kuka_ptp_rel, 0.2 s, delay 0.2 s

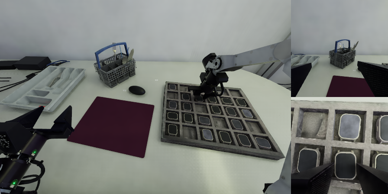R joints 3 121 85 -40 1 6, 445 -279 37, 21 -1 -98, -6 -100 0, 39. L joints 3 0 0 -1 1 -1, 241 296 202, 100 1 -4, 1 -100 2, 88. Camera 32 8 481, 69 1 -73, 1 -100 -1

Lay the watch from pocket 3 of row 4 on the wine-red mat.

R: PTP_REL {A1 0.19, A2 -0.94, A3 1.17, A4 -2.14, A5 -0.04, A6 -0.14}
R: GRIP(28.4)
